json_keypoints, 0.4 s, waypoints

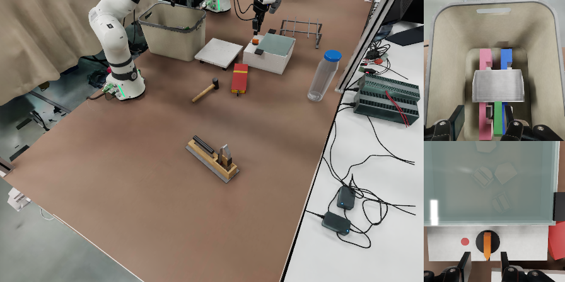R 458 74 163, 0 -1 -100, 5 -100 1, 38. L 16 -62 289, -35 -7 -93, -8 100 -4, 50. Camera 862 -1147 851, -31 50 -81, 88 48 -3
{"right": {"points": [457.7, 74.6, 282.6, 456.2, 102.5, 162.3, 459.0, 44.7, 162.8]}, "left": {"points": [58.7, -53.8, 401.3, 13.2, -26.6, 288.0, 19.1, -96.6, 290.7]}}

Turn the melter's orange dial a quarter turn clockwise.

{"right": {"points": [456.4, 73.6, 284.1, 454.4, 101.8, 163.9, 457.3, 44.1, 164.3]}, "left": {"points": [62.3, -47.5, 431.1, 19.1, -16.6, 318.0, 25.9, -86.0, 317.9]}}
